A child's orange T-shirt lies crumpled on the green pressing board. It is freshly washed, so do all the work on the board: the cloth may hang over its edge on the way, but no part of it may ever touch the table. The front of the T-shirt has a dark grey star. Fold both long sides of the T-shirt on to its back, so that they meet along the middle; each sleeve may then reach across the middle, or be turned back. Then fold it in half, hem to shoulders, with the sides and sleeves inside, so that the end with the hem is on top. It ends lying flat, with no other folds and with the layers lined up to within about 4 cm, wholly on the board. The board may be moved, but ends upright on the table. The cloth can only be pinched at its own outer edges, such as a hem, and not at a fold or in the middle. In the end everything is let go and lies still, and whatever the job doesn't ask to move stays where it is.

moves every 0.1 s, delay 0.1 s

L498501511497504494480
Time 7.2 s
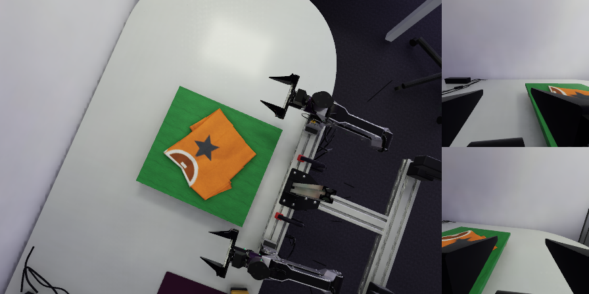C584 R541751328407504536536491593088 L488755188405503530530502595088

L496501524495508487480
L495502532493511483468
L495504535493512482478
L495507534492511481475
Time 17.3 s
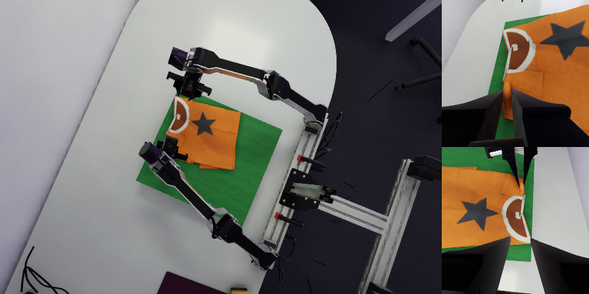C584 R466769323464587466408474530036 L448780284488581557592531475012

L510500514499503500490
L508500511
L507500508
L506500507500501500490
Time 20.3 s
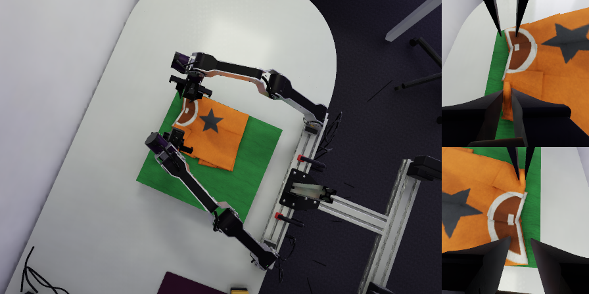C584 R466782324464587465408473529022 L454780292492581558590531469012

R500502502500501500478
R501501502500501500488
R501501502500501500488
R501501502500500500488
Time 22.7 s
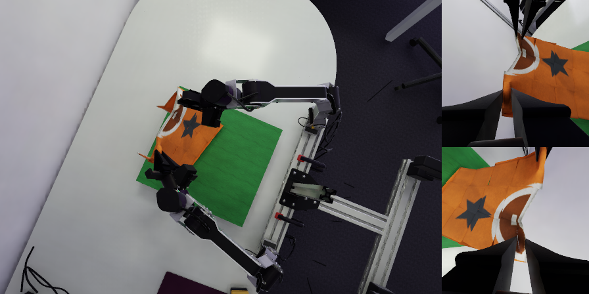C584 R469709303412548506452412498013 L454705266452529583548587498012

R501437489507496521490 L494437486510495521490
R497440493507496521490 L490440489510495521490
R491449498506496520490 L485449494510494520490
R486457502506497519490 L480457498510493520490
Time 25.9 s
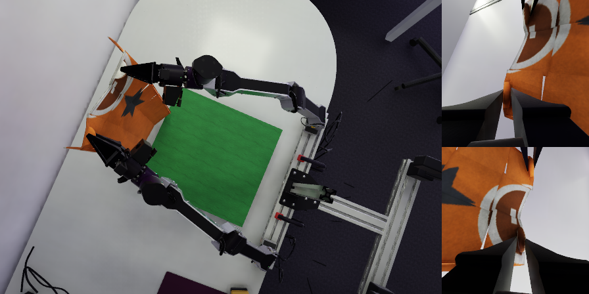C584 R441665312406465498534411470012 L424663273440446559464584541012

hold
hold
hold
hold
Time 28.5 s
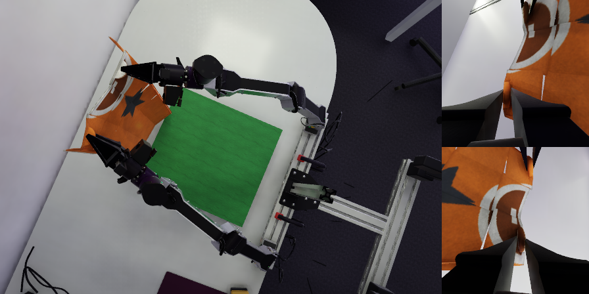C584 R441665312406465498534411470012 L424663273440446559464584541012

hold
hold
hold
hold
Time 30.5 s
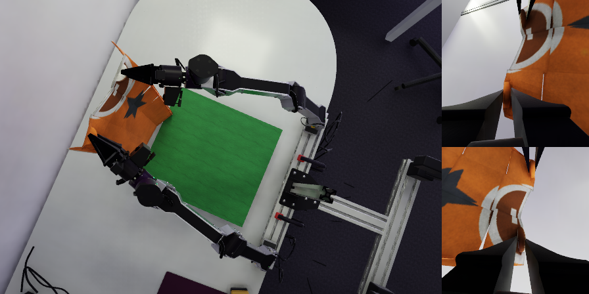C584 R438674313402479498521407471012 L421674275441459569476591534012

R518525492496502483490 L518520489492507488490
R530515486494504485490 L527513483493504487490
R529504483495502490490 L528504485496504490490
R532498481496501491490 L532498484497504492490
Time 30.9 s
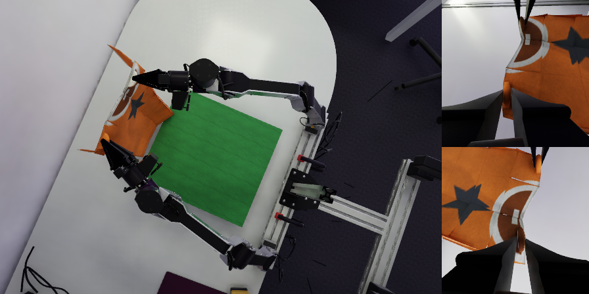C584 R445684311400500503499403476012 L428682271441476577493597525012

R534502483495503490490 L535501483496504491490
R535505482495503489490 L535503483495503490490
R535506480496502490490 L536505484496503491490
R536508481496503490490 L537506484497503492490
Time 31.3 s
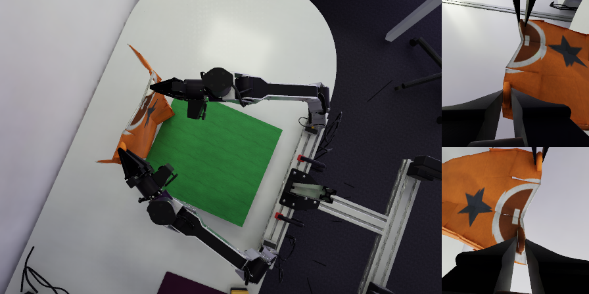C584 R457686306401513507486403482012 L438683265442487580505598520012

R534510482496503491490 L535509485497503493490
R533512482496502492490 L535511485497503493490
R534515483496502492490 L536514485497503493490
R532516484496503492490 L535515486498503493490
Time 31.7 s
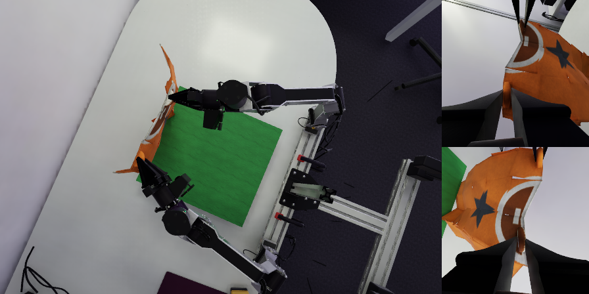C584 R469691300404525510474404489012 L450688260444495583514598515012

R532517483496503492490 L535515486498502493490
R533518483496502492490 L535517485497502493490
R531518484497502492490 L533517486497503494490
R531518484497502492490 L533517486498503495490
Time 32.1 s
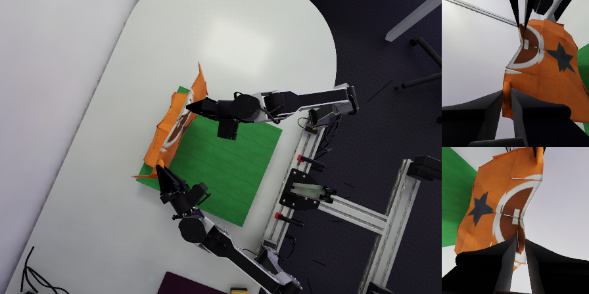C584 R480698295407536513464407496012 L461695255446503584522597510012

R531519484497502492490 L533519486498502495490
R530520485497502493490 L532520487498502495490
R531519485497502493490 L533519487498502494490
R532519484497502493490 L533518486498502494490
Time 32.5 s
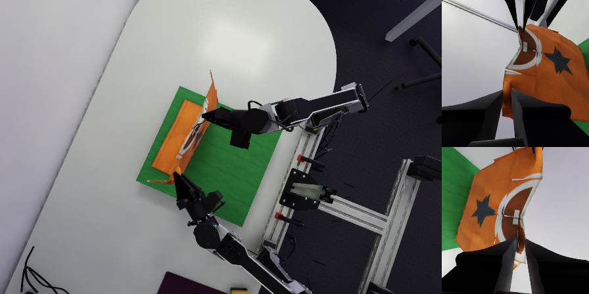C584 R491705290412545515455411503012 L472702250449509586528596507012

R530517485497501493490 L531516487498502495490
R520511489499500496490 L521509491
R516507491499500497490 L518506492
R516506492 L517506493
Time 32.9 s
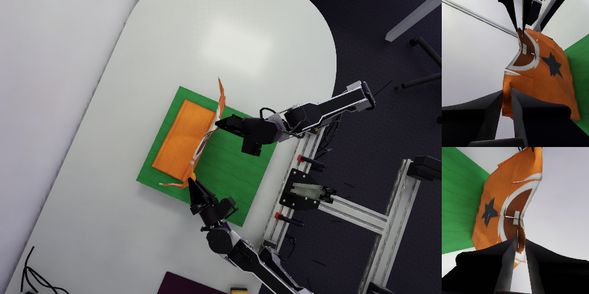C584 R498709286415550515450413507012 L480706247451512586532595504012

R516506492499500497490 L518506493500501498490
R515505493 L516505494
R512504494 L513503495
R510504495500500498490 L511503496500501498490
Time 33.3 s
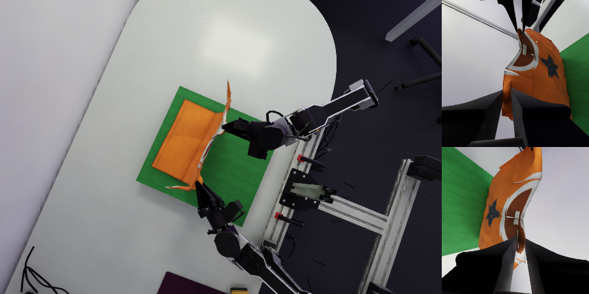C584 R504711284416552514448415508012 L485708244451513586532595504012

R509504496 L510503496
R508503496500501498490 L509504496
R508503496 L510504497
R507503496 L508503498499501498490
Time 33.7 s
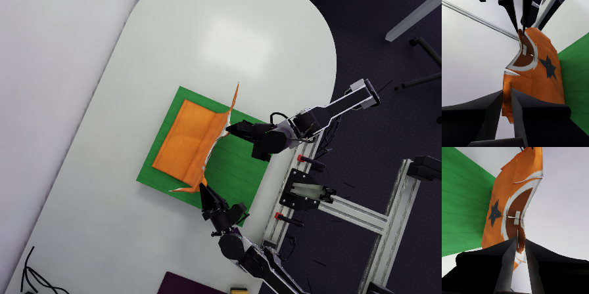C584 R506712283417554515447416510012 L488709243452513587533594504012

R505502498 L506502499
R503502499 L503501499
R502501499 L502501500
R501501499 L502502500
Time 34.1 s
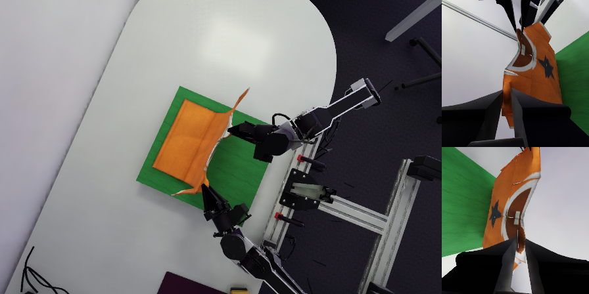C584 R507712282417554515447416510012 L489710242452515587534594503012

R501501499 L502502500
hold
hold
hold
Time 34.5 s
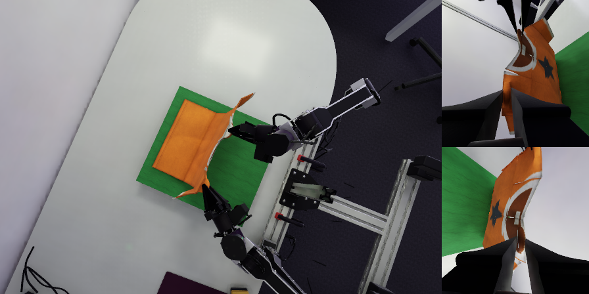C584 R508712282417554515447416509012 L489710242453515587535594503012

hold
hold
hold
hold
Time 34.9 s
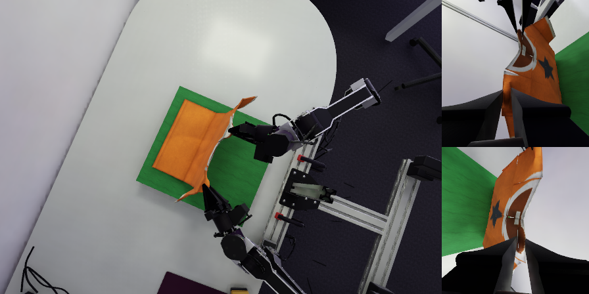C584 R508712282417554515446416509012 L489710242453515587535594503012

hold
hold
hold
hold
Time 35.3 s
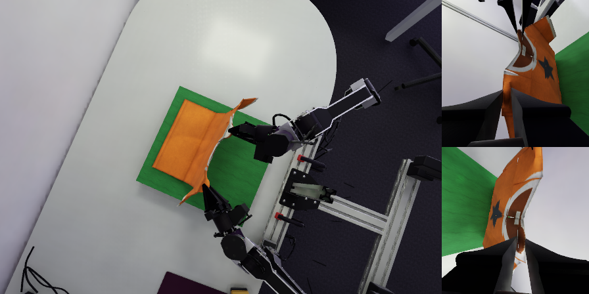C584 R508712282418554515446416509012 L489710242453515587535594503012

hold
hold
hold
hold
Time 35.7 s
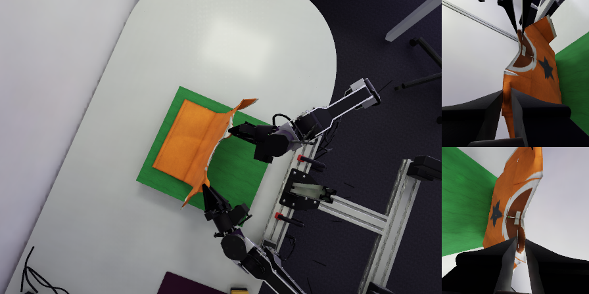C584 R508712282418554515446416509012 L489710242453515587535594503012

hold
hold
hold
hold
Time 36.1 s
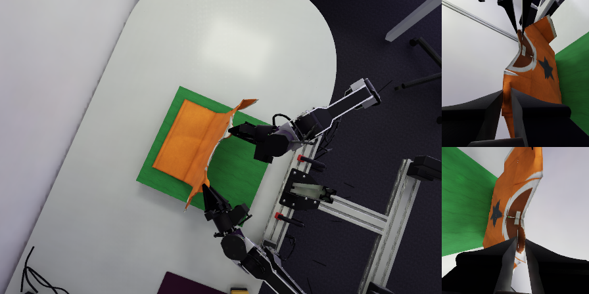C584 R508712282418554515446416509012 L489710242453515587535594503012

hold
hold
hold
hold
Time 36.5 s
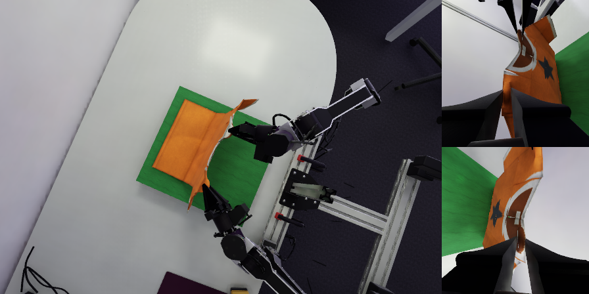C584 R508712282418554515446416509012 L489710242453515587535594503012

hold
hold
hold
hold
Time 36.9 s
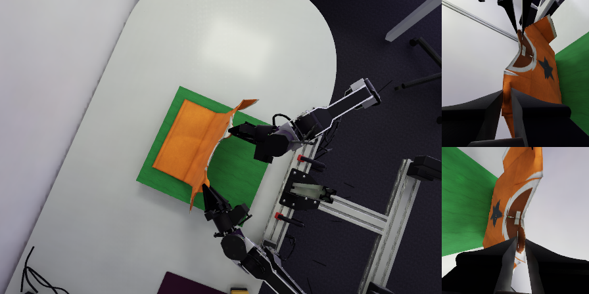C584 R508712282418554515446416509012 L489710242453515587535594503012

hold
hold
hold
hold
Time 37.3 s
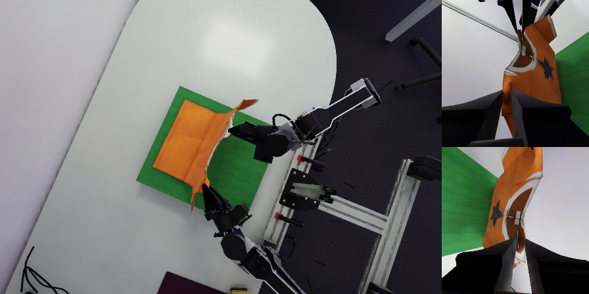C584 R508712282418554515446416509012 L489710242453515587535594503012

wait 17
R504515499497501496490 L504514498499500498490
R508530497495503492490 L507529497498500496490
R509536497496503491490 L509536496497501495490
R512537494497502490490 L512536495497501496490
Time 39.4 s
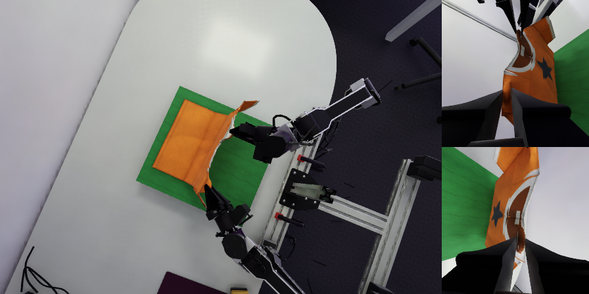C584 R509718282421559515443419515012 L491716242454518587538592501012

R515536492496502490490 L515534493498501496490
R516534492496502490490 L516532493498501496490
R519532491495501490490 L519530491498501496490
R522531489495502490490 L522529490498502496490
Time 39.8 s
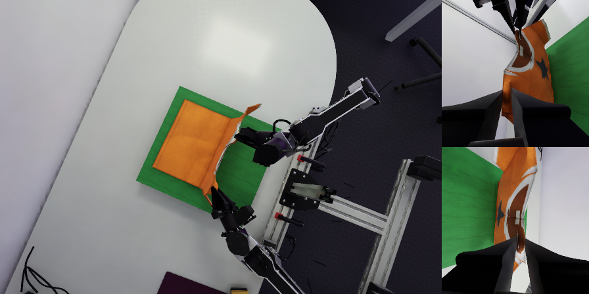C584 R515733279431571514433430524012 L497730239456525586544589496012

R522528489495502491490 L523526489498502497490
R523528488495501490490 L523527488498502497490
R524528488494501490490 L524527488498502496490
R524527488495501490490 L523527488497501496490
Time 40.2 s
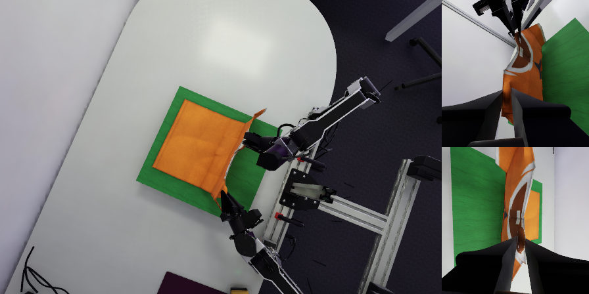C584 R523743274441580510426441533012 L505740235460530587549587493012

R524527488495501491490 L524526488497502496490
R524528487495501491490 L525527487498503496490
R523527488496501492490 L523526487498502496490
R522527487496501493490 L523526486497502496490
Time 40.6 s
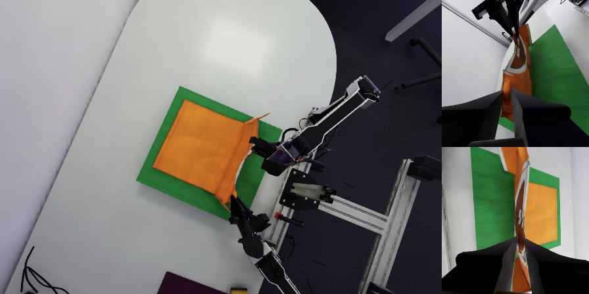C584 R532753270450587506421452539012 L514751230464536586554583488012

R522527485496501495490 L524526486497504496490
R521526486497501496490 L523525486497504496490
R518523488498499499490 L519525488496503496490
R513520491 L515521491496503497490
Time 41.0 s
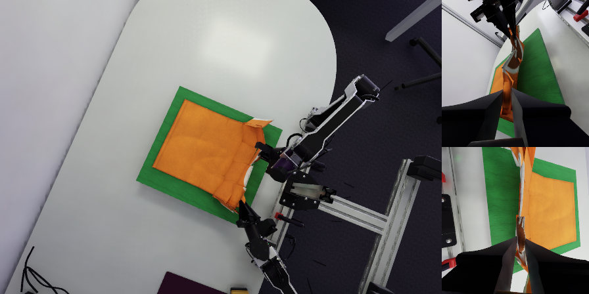C584 R539762265454589504421458543012 L522760225470542586558579482012

R511517493500498502490 L511517493497503497490
R507510496 L507512495498502498490
R506508497500498502490 L505511496498501498490
R504507497 L504511497497501499490
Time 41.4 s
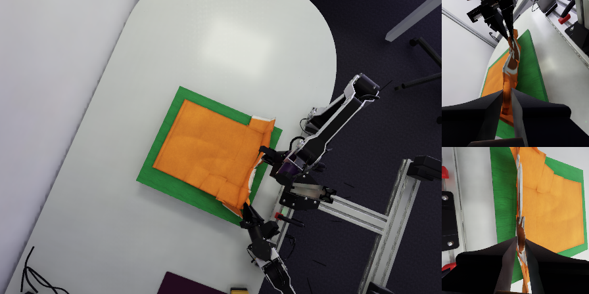C584 R541767263452588503421455542012 L525765223473545585559577478012

R505508497 L504511497497501498490
R504508497500499501490 L504510497497501498490
R503507497 L504509497
R504507498500499502490 L504509497498501499490
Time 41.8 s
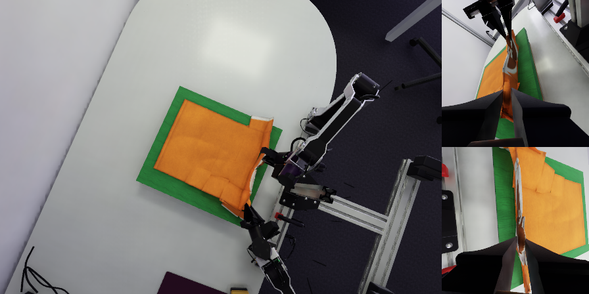C584 R542769263450587503422454541012 L526768222475548584561575475012

R504507498 L504509497
R505507499 L502507498
R504506500 L501504499
R504505501 L501502500
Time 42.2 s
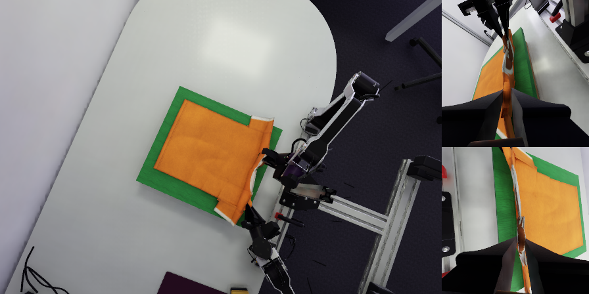C584 R542770262447585502423451542012 L527770222476549584561575474012

R504505501
R503505501
R503506501
R503505501
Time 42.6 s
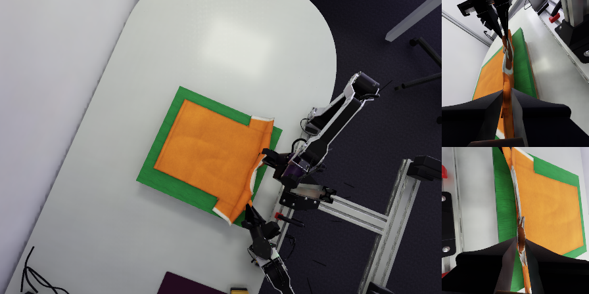C584 R542770262447585502423452542012 L527770222476549584561575474012

R503505501
R503504501
R503504501
R502504501
R502504501
R502504501
R502504501
R502503501
R503504501
R503504501
R502503501
R502503501
R502503501501500499529 L500500500499500499529
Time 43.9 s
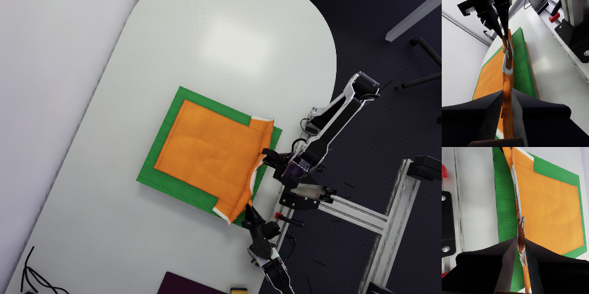C584 R542770262447585502423452542012 L527770222476549584561575474012

R502503501501500499529 L500500500499500499529
R501502501501500499522 L500500500500500500523
R497496497 L500500500500500500505
R497495497
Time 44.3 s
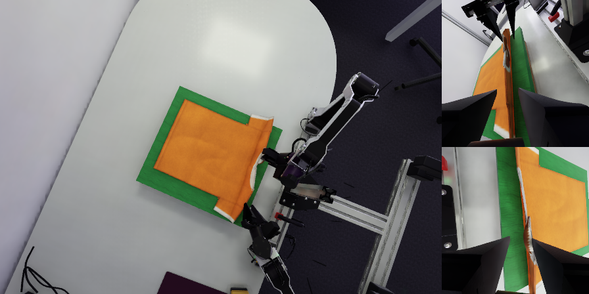C584 R544773263450587504421453540039 L527771222476550583561574473039

R497496499
R498497499
R501492499496498497500 L502491492495500498500
R504488499492496493500 L505483485489500496500
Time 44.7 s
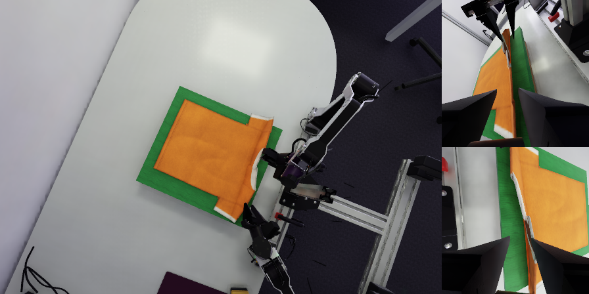C584 R545772262452588501420455540039 L528771220477553582563572470039

R503483501490497493500 L503470487491500497500
R501483503491499495500 L501467492494501498500
R500485502493500496500 L500472494495500498500
R500490502496500498500 L498482496496499499500
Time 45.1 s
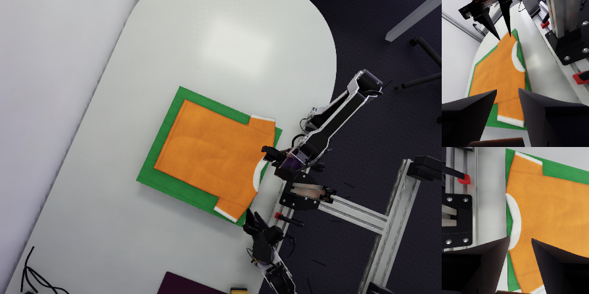C584 R546767261460591489415468541039 L529761216480562576565566463039

R500489502496499499500 L499491499
R501487502496499498500 L499497500
R500486501496499498500
R500487501496499499500
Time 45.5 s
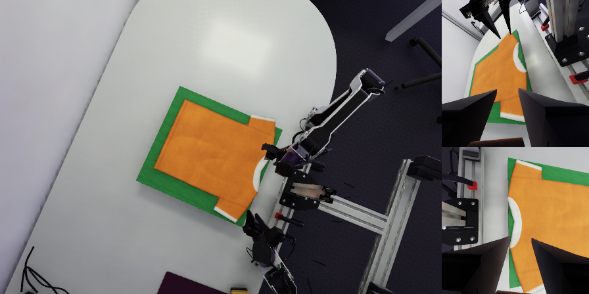C584 R547763261463592484413472541039 L529759216480563575566565462039

R500490501497500499500
R500491502497500499500
R500491501
R500491501498499499500
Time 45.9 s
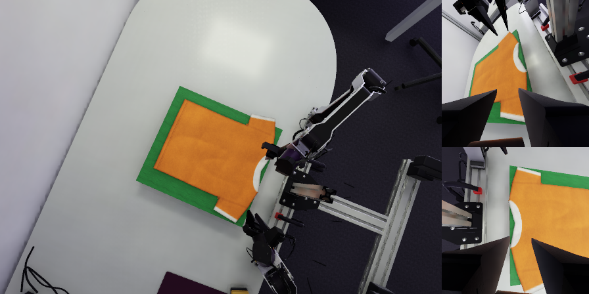C584 R547760262465592481412475541039 L529759216480563575565565462039

R500493500
R499496501
R500498501
hold
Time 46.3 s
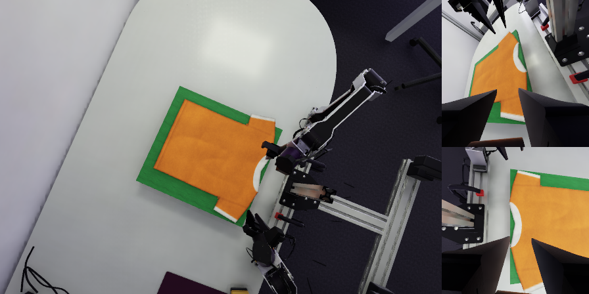C584 R547758261466592479412476541039 L529759216480563575565565462039

hold
R496496514498508500500 L493500503501493496500
R492493526497516500500 L486500506501487492500
R489490534496521501500 L482500508501484490500
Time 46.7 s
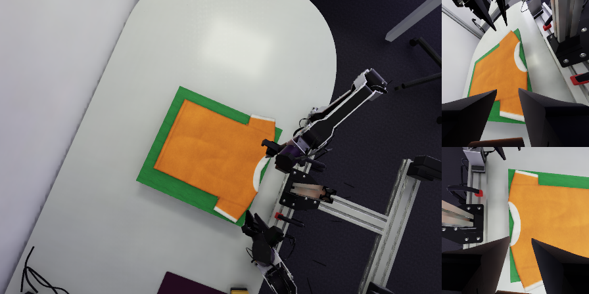C584 R546757265464591481416477549039 L527759217477564573572562468039

R489489536496521501500 L482500509500483489500
R489489537497521500500 L481500509500483489500
R489490536497521500500 L482500510501484490500
R488490535496522500500 L481501509501484490500
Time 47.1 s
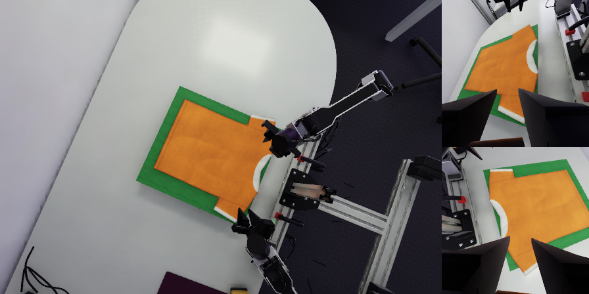C584 R542753278460591487432480570039 L520759219470567568585551487039

R489491536496522500500 L482502509500484490500
R489492537497522500500 L481503509500483490500
R489492537497522500500 L482504509500483490500
R489493536497522500500 L483505509501483490500
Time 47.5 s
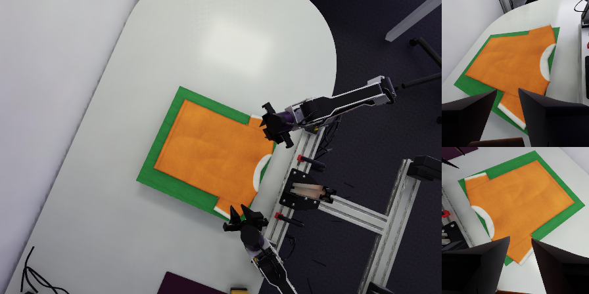C584 R538750291457590494454484587039 L513759222465571561592538509039

R489495537496522500500 L482506509501483490500
R489498537496521500500 L482507509501483491500
R488499539496522500500 L482507509500483491500
R488500539496522499500 L482508509500483490500
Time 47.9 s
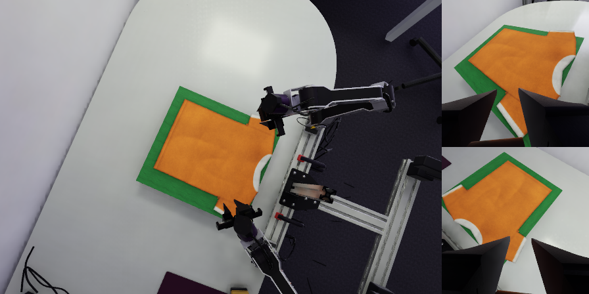C584 R534748304456590501479488597039 L507761225461575553591526531039

R487500539497522499500 L482509510501483490500
R487502539497521500500 L482510509501483491500
R487503538496521500500 L482510508500483491500
R489504538496522499500 L483510508501482491500
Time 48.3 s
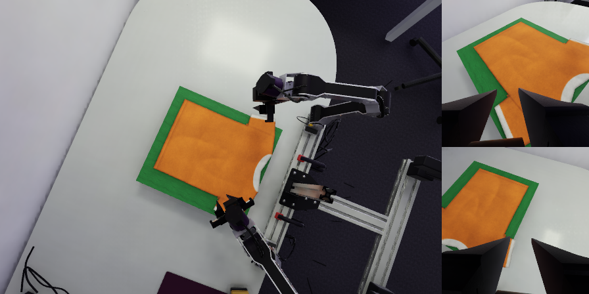C584 R530748318458590508506493600039 L501765228459580545584514552039

R488504539496521499500 L483510508501482492500
R488504537497519500500 L484511508501484492500
R490504532497517500500 L486510507501486493500
R492504525497514499500 L488508505500488495500
